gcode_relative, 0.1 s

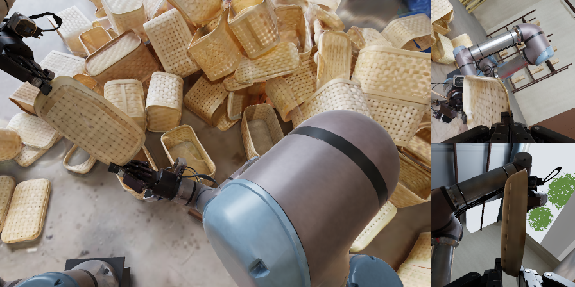R 296 240 376, 26 84 47, 73 15 -67, 19. L 431 352 523, -70 -70 -13, -40 24 88, 1. Camera 84 1 956, 42 -4 -91, -5 -100 2

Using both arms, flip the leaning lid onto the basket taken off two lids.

T1 G91 G1 X0.0 Y0.0 Z0.0 A0.0 B0.2 C0.0 S0.1
T2 G91 G1 X0.0 Y0.0 Z0.0 A0.0 B0.2 C0.0 S0.1
